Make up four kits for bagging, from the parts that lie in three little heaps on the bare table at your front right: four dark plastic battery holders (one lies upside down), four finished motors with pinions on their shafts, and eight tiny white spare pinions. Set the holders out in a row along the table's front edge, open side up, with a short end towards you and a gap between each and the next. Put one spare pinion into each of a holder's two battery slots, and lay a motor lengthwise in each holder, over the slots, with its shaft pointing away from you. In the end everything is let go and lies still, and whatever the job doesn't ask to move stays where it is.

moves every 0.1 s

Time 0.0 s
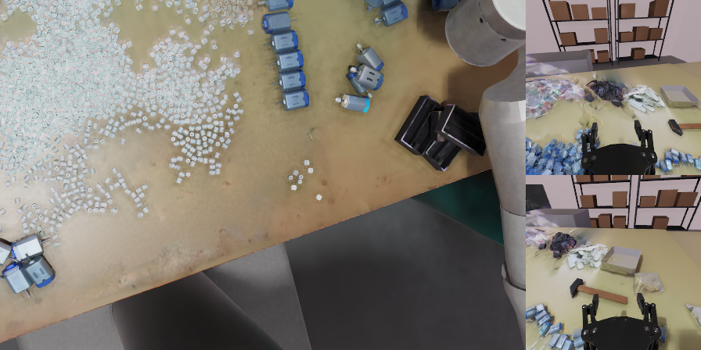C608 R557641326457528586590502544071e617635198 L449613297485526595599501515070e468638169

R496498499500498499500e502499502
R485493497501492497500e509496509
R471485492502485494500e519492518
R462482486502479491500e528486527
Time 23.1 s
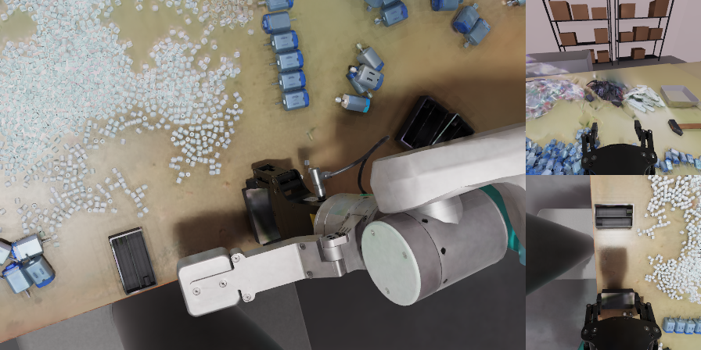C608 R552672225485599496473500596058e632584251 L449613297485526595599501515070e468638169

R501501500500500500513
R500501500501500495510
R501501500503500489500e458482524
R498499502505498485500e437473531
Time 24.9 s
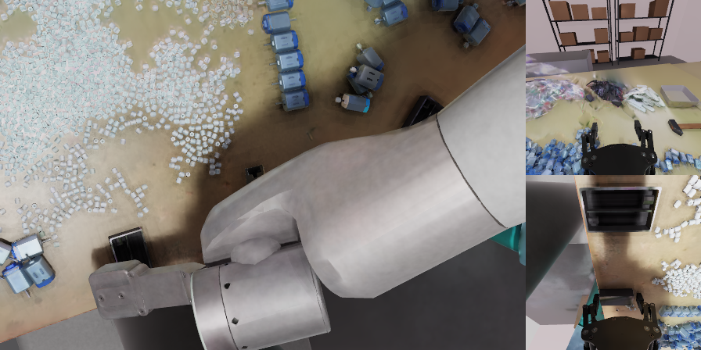C608 R553673224533594508475501597069e580563259 L449613297485526595599501515070e468638169

R497500496502502496481e474489492
R497500501501500499481e486492495
R500500502501499500486
R500500501500500500492
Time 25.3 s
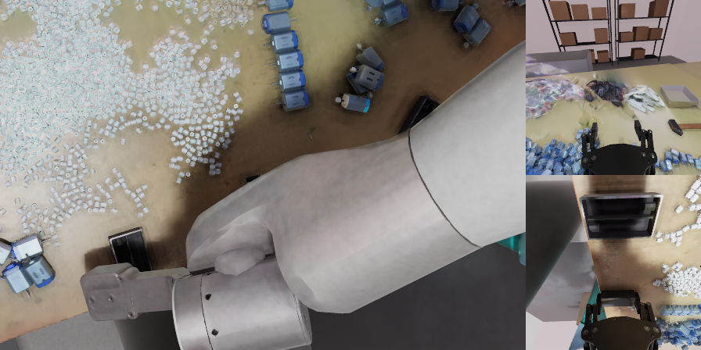C608 R553673223534594509475500597058e575560257 L449613297485526595599501515070e468638169

R500500499500500499492
R501500499500500499492
R500497500499500506490
R500495501497500512490
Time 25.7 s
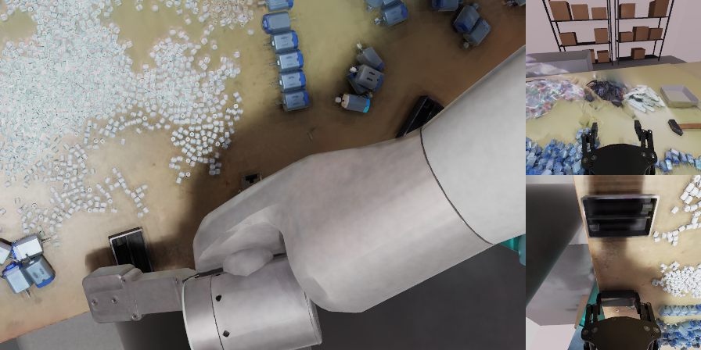C608 R552673224529595509474499597058e579560258 L449613297485526595599501515070e468638169

R502493499495501515490
R503493496494501517490e554495507
R503495496494501518490e555493502
R505495500495501517490
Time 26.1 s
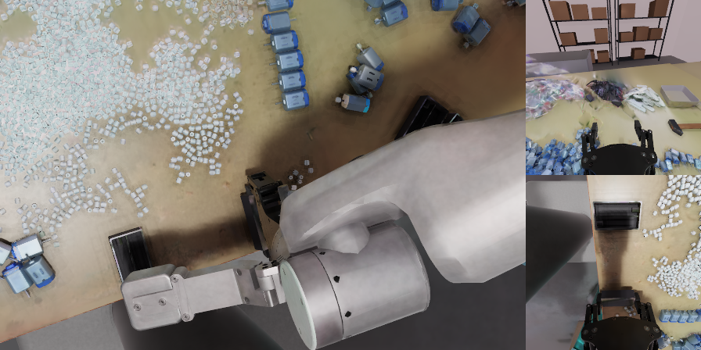C608 R551671224504600502473499596058e600559261 L449613297485526595599501515070e468638169

R505497499495501517490
R505498498495501518490
R505498497494502517490
R506498499494502517490
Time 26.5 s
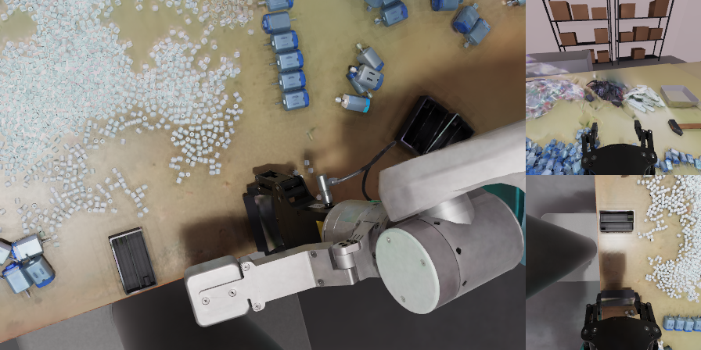C608 R551670224478597494473500596058e623560257 L449613297485526595599501515070e468638169

R504498501495501517490e560509473
R505499501495502517490e559514468
R504500499494503518490
R506501499494502517490
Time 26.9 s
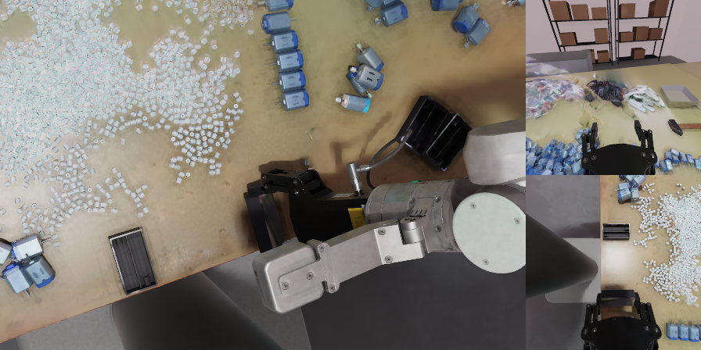C608 R551668223453587487472500596058e643563247 L449613297485526595599501515070e468638169

R506502502495502516490e539514465
R505502504495502517490e535518464
R504503502494502517490
R505505501494502517490
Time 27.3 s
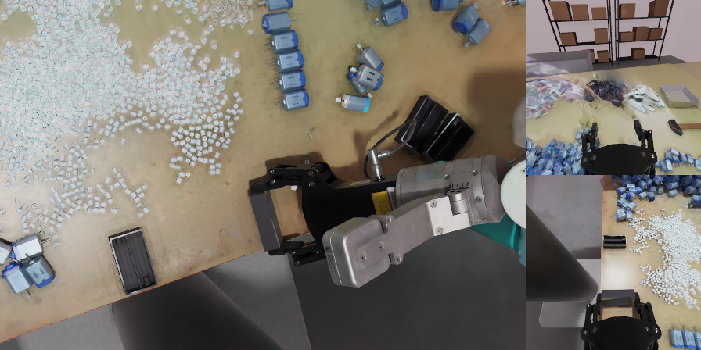C608 R551667224432571481472499596058e655568236 L449613297485526595599501515070e468638169

R505505501495501517490e512517482
R506507500495501516490e509520485
R505508500494501516490
R504510498494500517490
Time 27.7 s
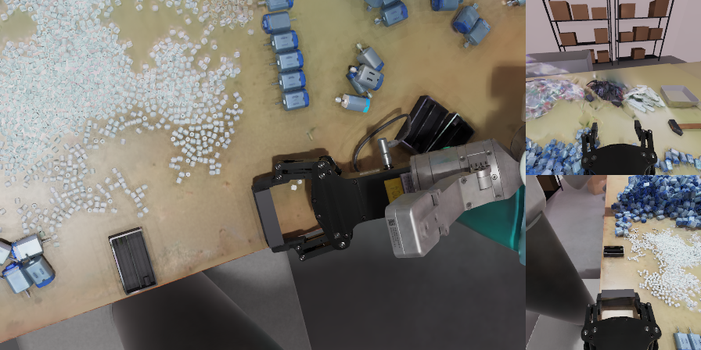C608 R552668225416550477472499596058e657574232 L449613297485526595599501515070e468638169

R503510499495500515490
R503510499496500513490e493525501
R501507499497500507490e498517497
R501507497
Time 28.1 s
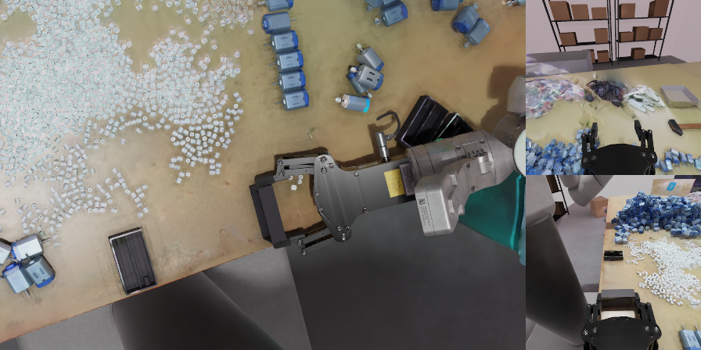C608 R552670225410536474473500596058e655581233 L449613297485526595599501515070e468638169

R500502498
hold
hold
R499500500500500500514
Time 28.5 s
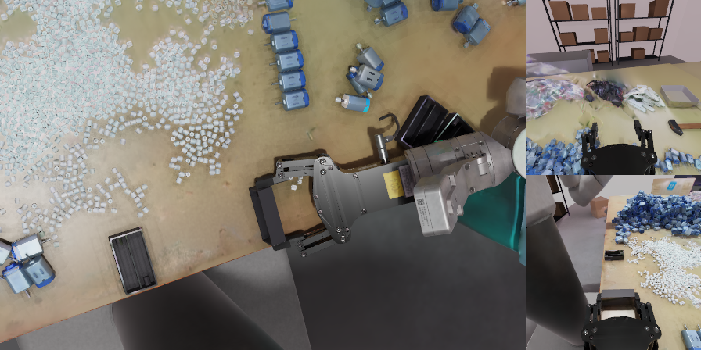C608 R552671225410536474473500596058e655581233 L449613297485526595599501515070e468638169

R499500500500500500513
R499501500502500494510
R499501500503500488500
R497497500504500484500
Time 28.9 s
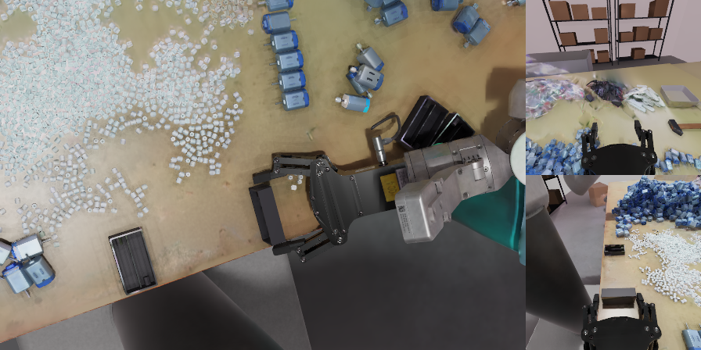C608 R553672225416548475473501596069e656579232 L449613297485526595599501515070e468638169

R497497501505500482500
R496495501506500483500
R496495501506500483500e503493498
R496495500505499482500e499497503
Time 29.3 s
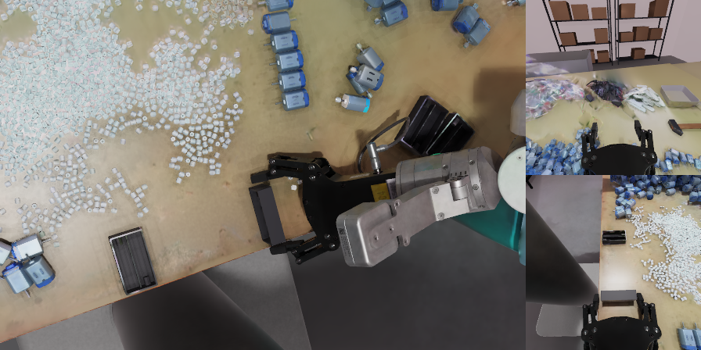C608 R553673225432571481473501596069e657575232 L449613297485526595599501515070e468638169

R495495499505499482500
R495495499505499483500
R494495499505499483500
R494496499506498482500
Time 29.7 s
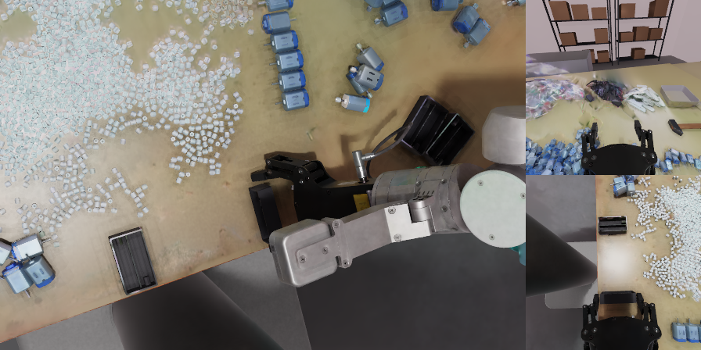C608 R553673225454588487475501597069e651576238 L449613297485526595599501515070e468638169

R493496498506497482500
R493497497505498483500
R493497497505498483500
R494498496504498482500
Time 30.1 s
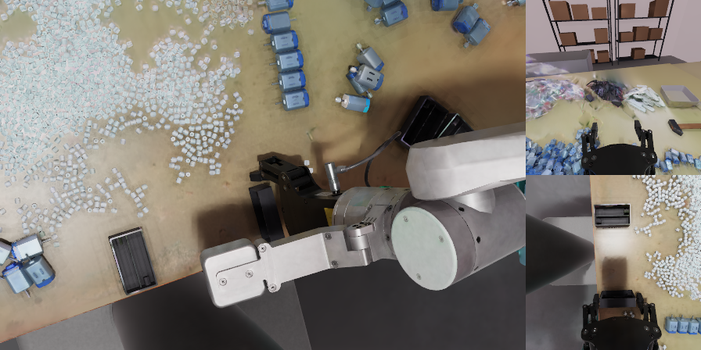C608 R553672225480598495474500597069e636580249 L449613297485526595599501515070e468638169

R493499497504498482500
R493500496504498483500e427478537
R496499504507497480500e417466535
R496498509509497478500e411463525
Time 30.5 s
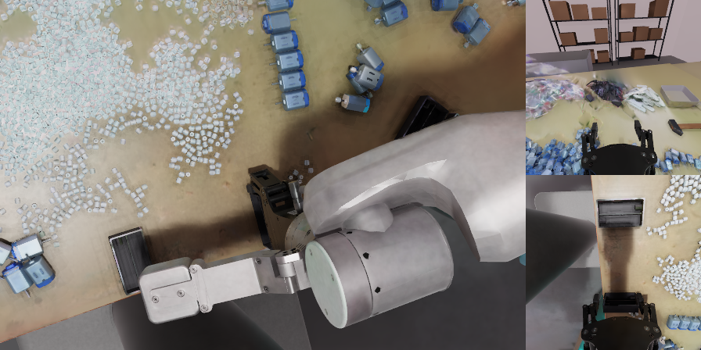C608 R552673223505600498475504597069e612577259 L449613297485526595599501515070e468638169

R495498508509497478500e407460514
R495498507508497482500e415461502
R495498509508497485500
R497499507505498491500
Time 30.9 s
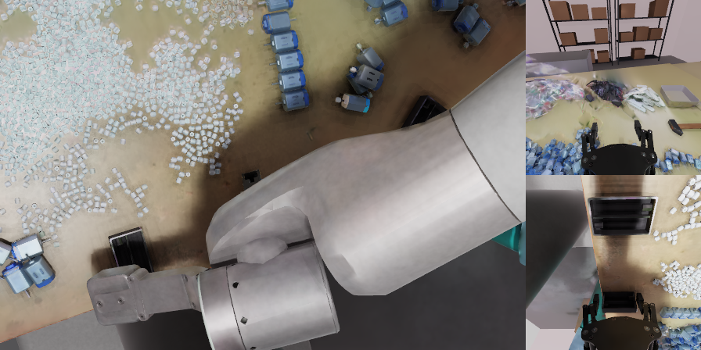C608 R551672223529596506474501597069e584565260 L449613297485526595599501515070e468638169

R497500506503498498500
R501500503
R501500502e497495499
R501500501e497495499
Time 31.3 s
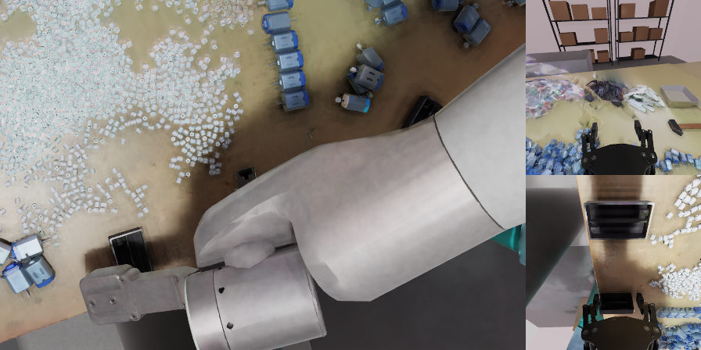C608 R551672224530595508473500596069e581564259 L449613297485526595599501515070e468638169

R501499502
hold
hold
hold
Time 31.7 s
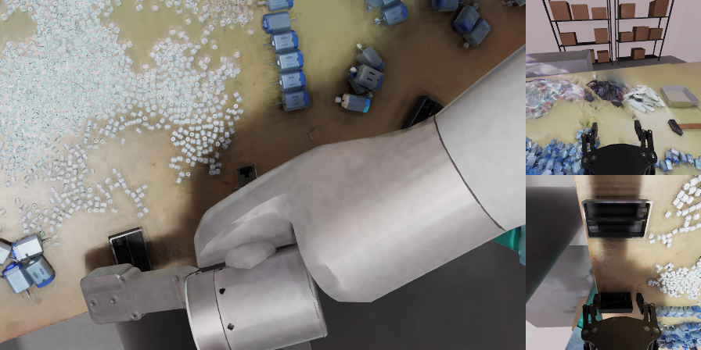C608 R551672225530595509473500596069e580563259 L449613297485526595599501515070e468638169

hold
hold
hold
R500501498501501497500
R501501496501503494500
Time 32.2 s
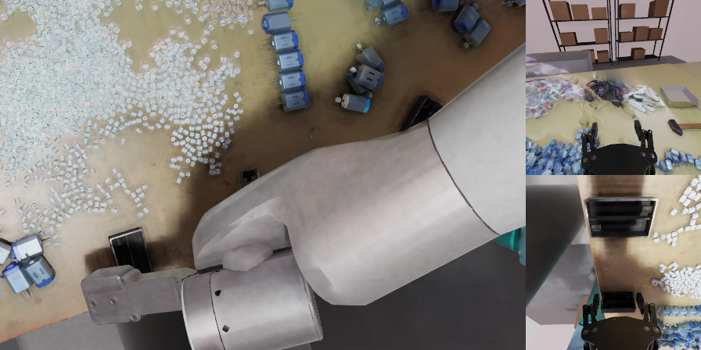C608 R552672223533594508474501597069e578562258 L449613297485526595599501515070e468638169

R499501499501502496481
R498500502501500499481e489491496
R499500502501500500486e493493497
R499500502501500500492
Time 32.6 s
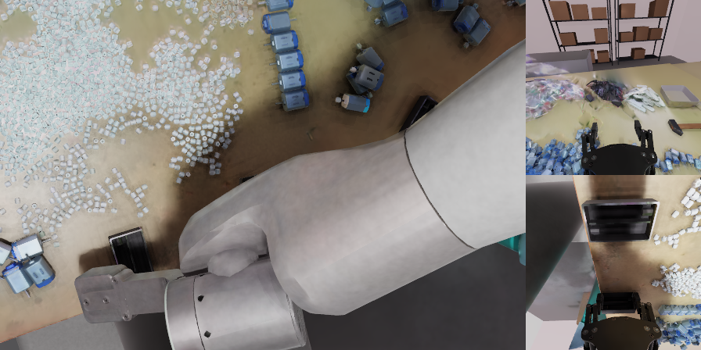C608 R551672223535593508475500597058e574560256 L449613297485526595599501515070e468638169

R500500501500500500492
R500500501500500500492
R499497500499500506490
R499495500498500511490
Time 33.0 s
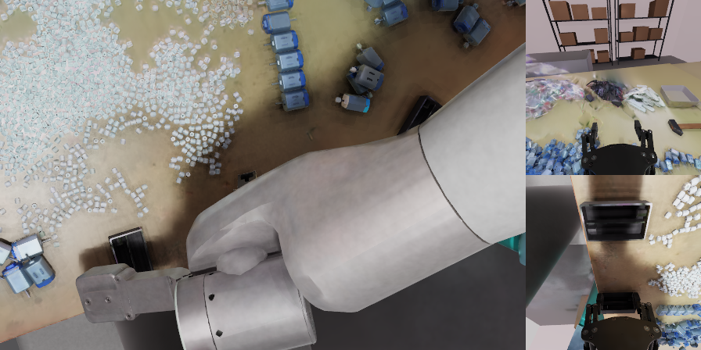C608 R551672224529595509474499597058e578560258 L449613297485526595599501515070e468638169

R502493498495501515490
R502494498494501518490e553494507
R503496497494502518490e553491503
R504495501496500517490
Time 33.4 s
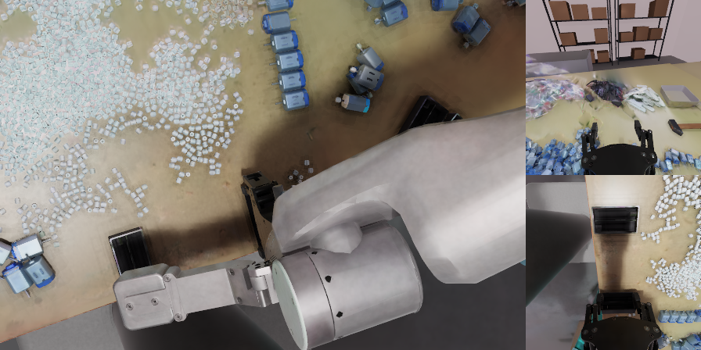C608 R550670224505600502474500596058e598559261 L449613297485526595599501515070e468638169

R504497500495501518490
R505498498494502518490
R505499498494502517490
R505499499495501517490
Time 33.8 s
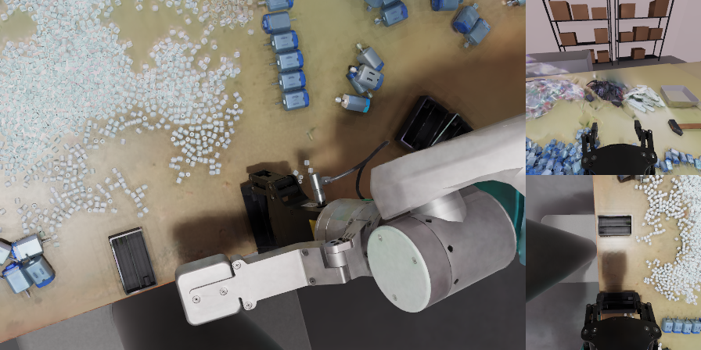C608 R550669224478597494473500596058e621560258 L449613297485526595599501515070e468638169

R505499500496501517490e558510476
R505500500495501517490e558514471
R504501498494502518490
R505502500494502517490
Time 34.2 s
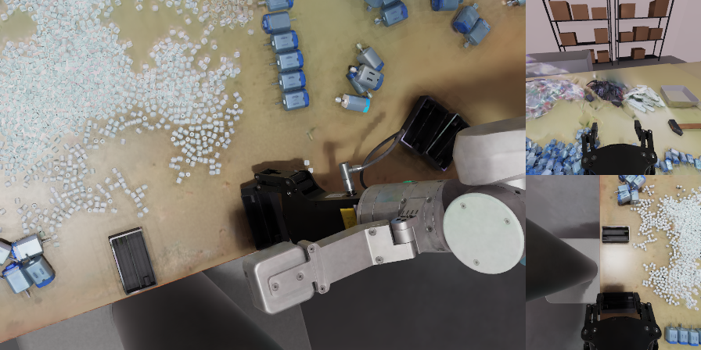C608 R549669223454588487472500596058e641563248 L449613297485526595599501515070e468638169

R505502501495502517490e540515466
R505503503495502517490e537519464
R506504501494503517490
R506505502495502517490
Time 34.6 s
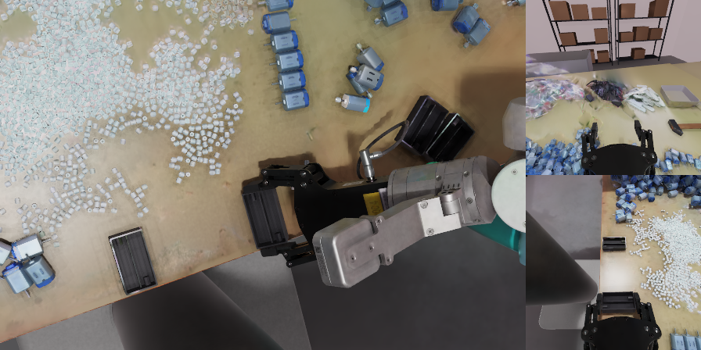C608 R549668224432571481473499596058e654569238 L449613297485526595599501515070e468638169

R506506500495501517490
R506507500495500517490e510520485
R506508499495500516490e506524488
R505510499494501516490
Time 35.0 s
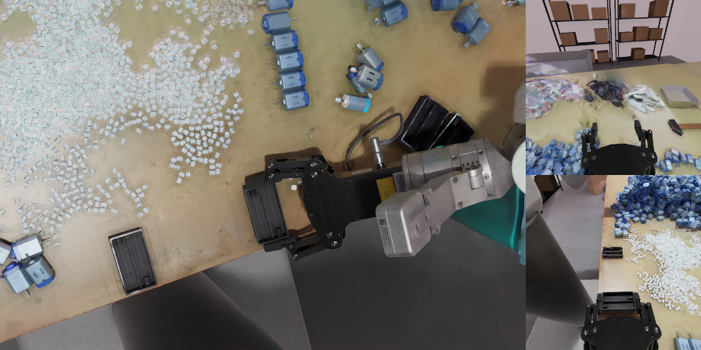C608 R550669225416550477473499596058e656575234 L449613297485526595599501515070e468638169

R505511497495500515490
R503510498496500513490
R502508498497500507490e497516499
R501505498e501509496
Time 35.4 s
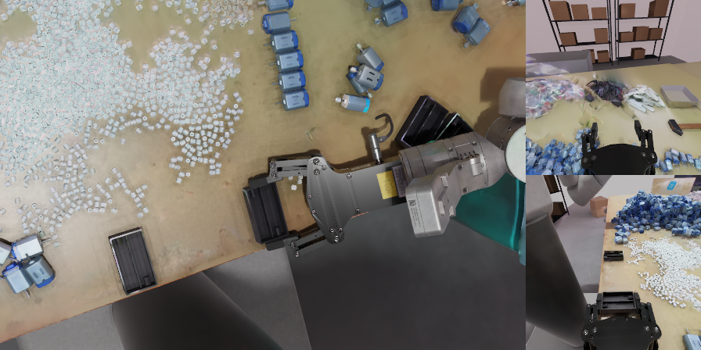C608 R551671225410536475473500596058e654582235 L449613297485526595599501515070e468638169

R501501498
R501501499
hold
hold
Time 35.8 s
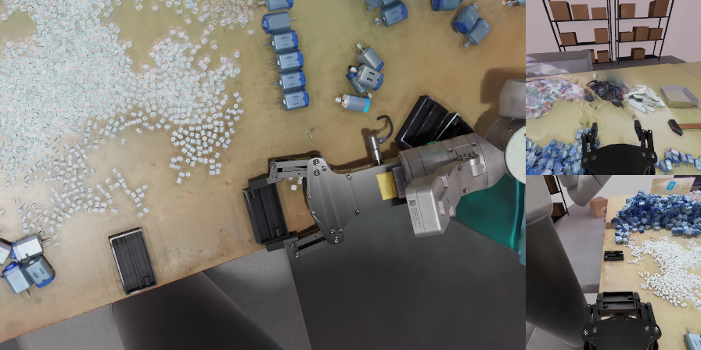C608 R551671225410536475473500596058e654582234 L449613297485526595599501515070e468638169

R500501499500500500514
R500501500500500500513
R503490501500500499510
R505480503
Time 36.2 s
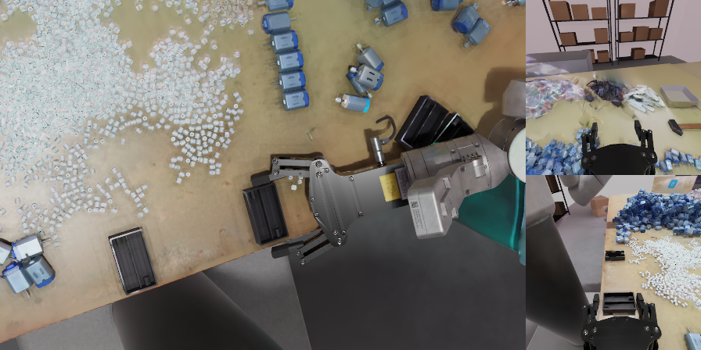C608 R552669224411537474472501596069e656580233 L449613297485526595599501515070e468638169

R512479508498502492500
R520486511495504484500
R522488514495505483500
R522491515495506483500
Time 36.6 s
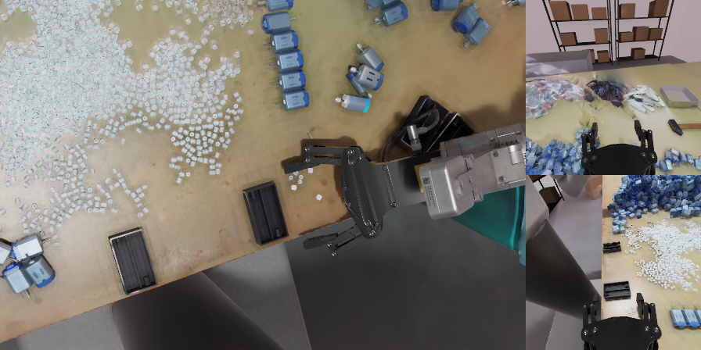C608 R560666228420554475479514597069e662572225 L449613297485526595599501515070e468638169

R523493515496506483500
R522492515496506483500
R522492515496507483500
R521492515497508483500
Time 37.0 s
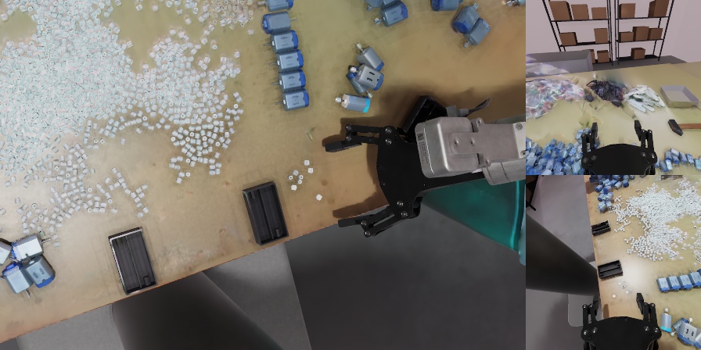C608 R570665233435572477493524597069e667567218 L449613297485526595599501515070e468638169

R522492514498508483500
R521492513498508483500
R521493514498508484500
R521494514499508484500
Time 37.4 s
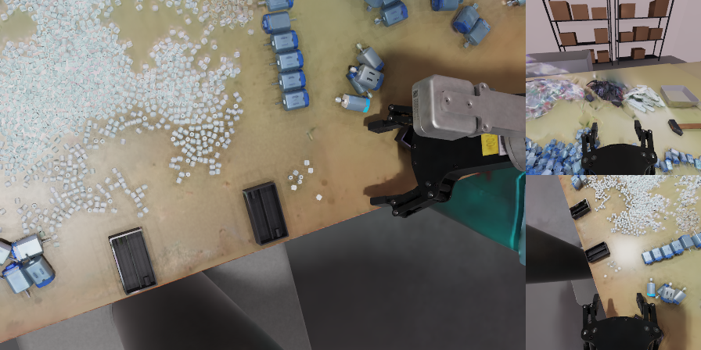C608 R580663238453586481511527596069e668565214 L449613297485526595599501515070e468638169

R522494514499509483500
R521494513500509483500
R520494513501508483500
R518495510500508484500
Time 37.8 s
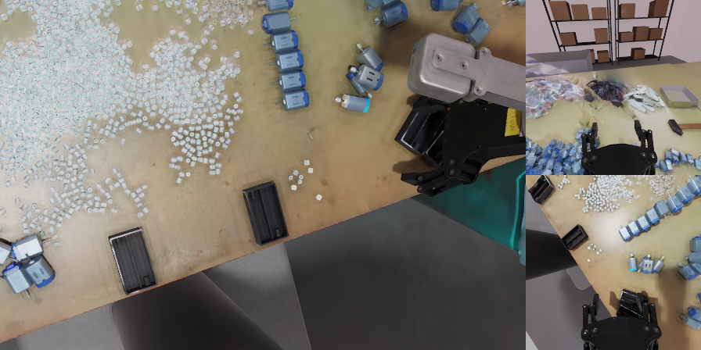C608 R590662243474596486531522593069e667565215 L449613297485526595599501515070e468638169

R510496507500505491500
R508498506501504491500
R511500506501506489500
R508500505501505490500
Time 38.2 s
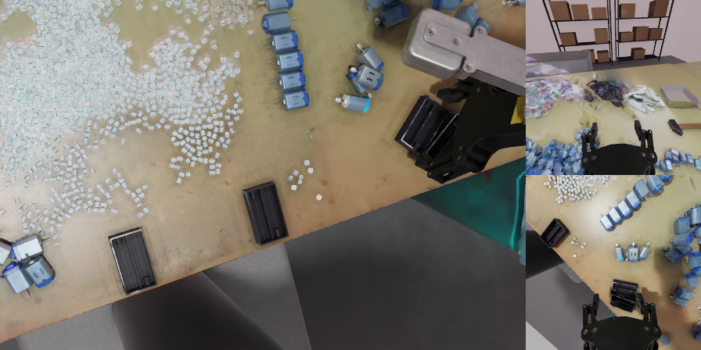C608 R594661246487599489542516590069e666565220 L449613297485526595599501515070e468638169

R506503502501505490500
R505505502502505490500
R505506502502504490500
R503503503501503493500
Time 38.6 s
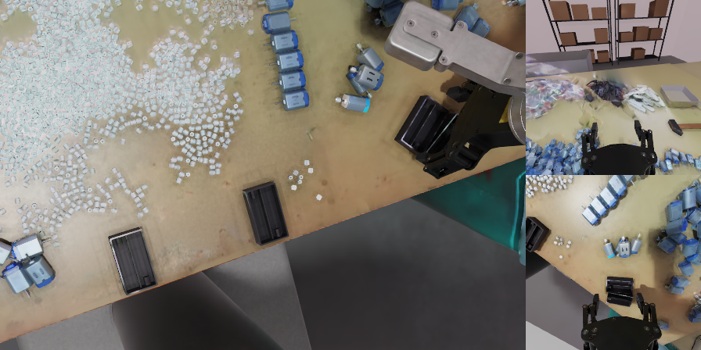C608 R596663247500600491550508586069e662564226 L449613297485526595599501515070e468638169

R501504501501504492500
R502506501502506489500
R500505500502503492500e484489524
R499502501501500497500e491490513
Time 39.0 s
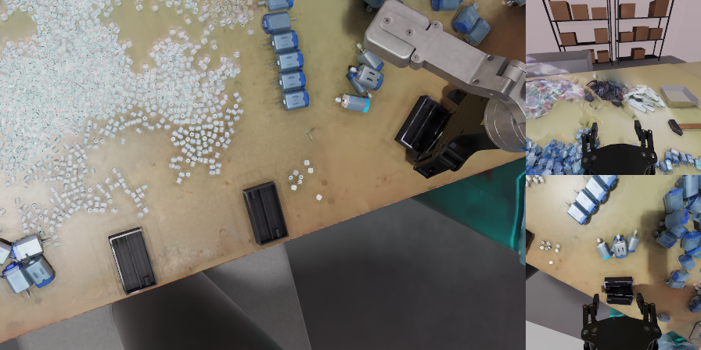C608 R597665246510599493556500583069e657563233 L449613297485526595599501515070e468638169

R500498503
R499499502
hold
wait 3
R501514500502500503500
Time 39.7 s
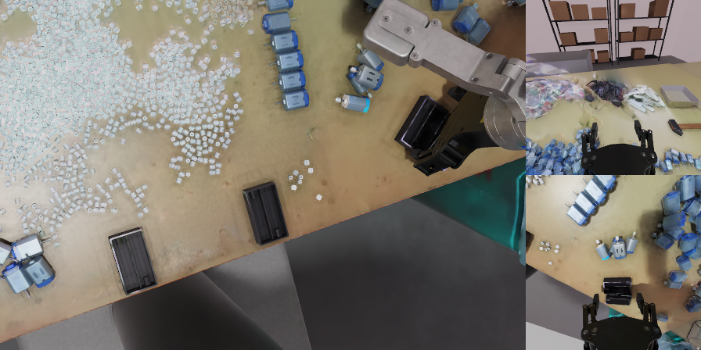C608 R597665248509599495555499583069e657562234 L449613297485526595599501515070e468638169

R502525500504500506500
R504522494501501505500
R503514494
R502510497
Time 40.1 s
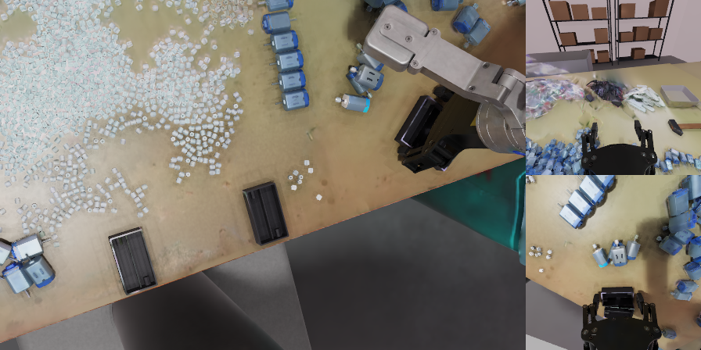C608 R597672247504600497556500583069e659565231 L449613297485526595599501515070e468638169

R501507498500500499480
R500503498500499499480
R500501499500499500486
R500500499500500500492
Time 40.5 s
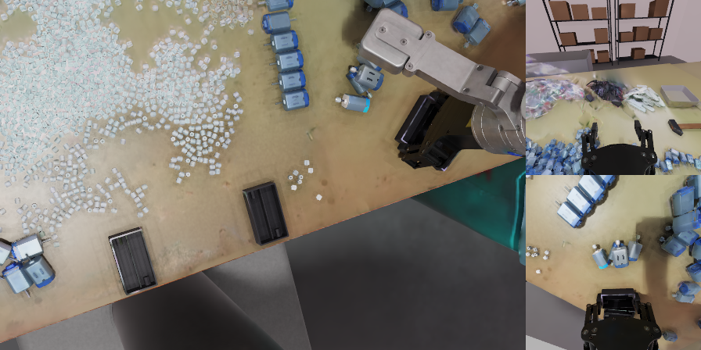C608 R597673247504600497555500583058e658565232 L449613297485526595599501515070e468638169

R500500499500500500492
R500500499500500500492
R500494499
R500488499
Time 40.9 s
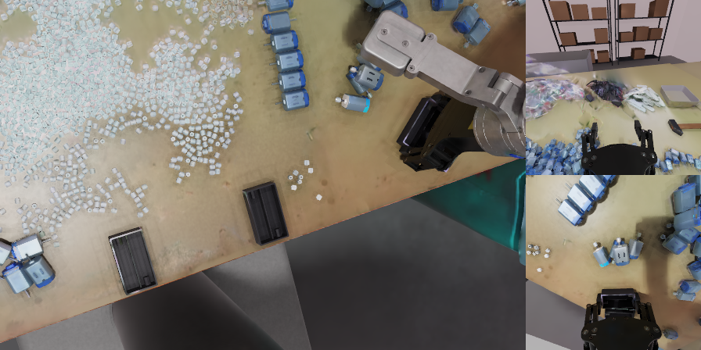C608 R598672246505600497555500583058e659565231 L449613297485526595599501515070e468638169

R499479502
R499473503
R499481504
R498492504
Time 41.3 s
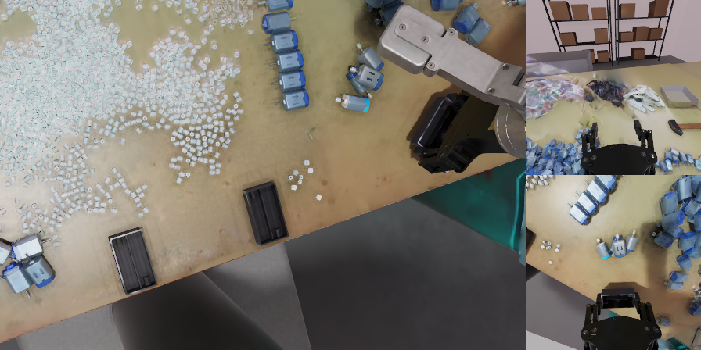C608 R597665246505600497555500583058e661563228 L449613297485526595599501515070e468638169

R499498502
hold
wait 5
R487500495500498500490
R474500490500496500490
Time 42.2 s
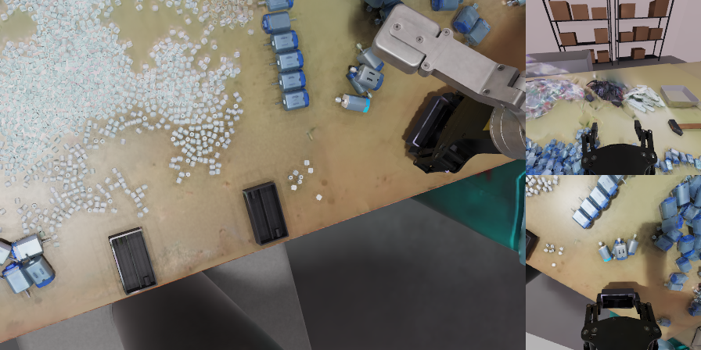C608 R594665246504600498555499584058e659563231 L449613297485526595599501515070e468638169

R466501486499492500490
R465501485499490500490
R467501486500490500490
R467501486500488500490e465494533
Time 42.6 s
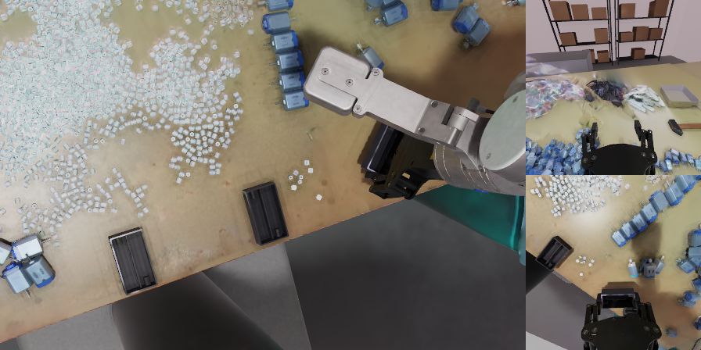C608 R581665240504600498544500590058e647562243 L449613297485526595599501515070e468638169

R466501486500486500490e460494533
R471501488500487500490
R471501488500487500490
R468501487500486500490
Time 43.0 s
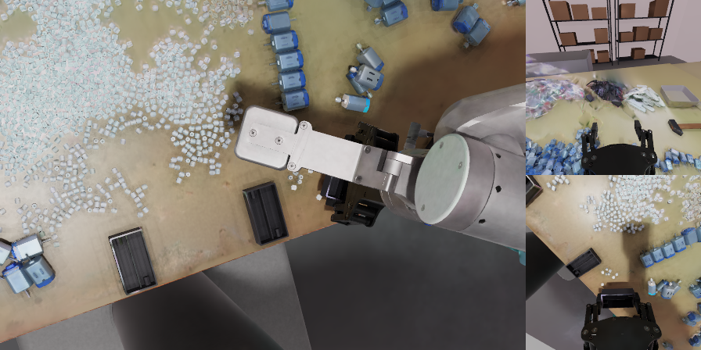C608 R569665235505600499527500596058e633561253 L449613297485526595599501515070e468638169

R473501490500488500490
R473502490500488500490e459495517
R469502488500486500490e453493516
R477501492500488500490
